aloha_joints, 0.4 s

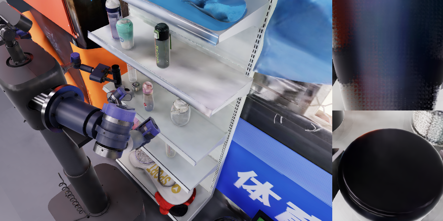R joints 134 -100 -148 -56 -6 42 48, 481 187 417, 66 52 -54, 62 -78 0, 58. L joints 80 92 -118 -78 -79 74 91, 489 285 471, 45 -88 -13, -89 -45 0, 59. Camera -194 -886 1601, 47 47 -75, 71 -71 0
[1.388, 1.603, -2.056, -1.355, -1.374, 1.295, 1.597, 0.66, 2.346, -1.745, -2.579, -0.977, -0.106, 0.726, 0.832, 0.65]

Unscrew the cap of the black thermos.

[1.381, 1.606, -2.065, -1.303, -1.379, 1.291, 1.648, 0.20, 2.318, -1.764, -2.543, -0.923, -0.149, 0.674, 0.823, 0.21]
